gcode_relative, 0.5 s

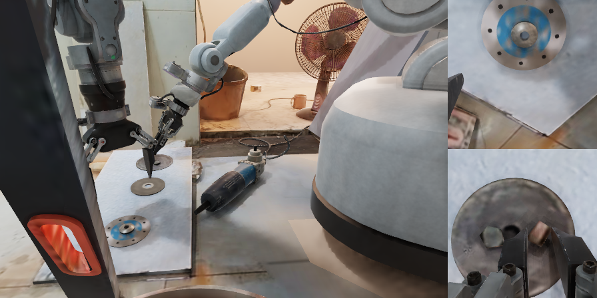R 503 110 98, 35 43 -83, 84 -54 7, 18. L 332 368 137, -6 -3 -100, -29 -96 4, 101. Camera -50 672 379, 47 -81 -34, -87 -50 0

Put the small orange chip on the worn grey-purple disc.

T1 G91 G1 X0.0 Y1.7 Z-10.2 A0.1 B0.0 C0.0 S11.2
T2 G91 G1 X0.0 Y0.0 Z0.0 A0.0 B0.0 C0.0 S101.4
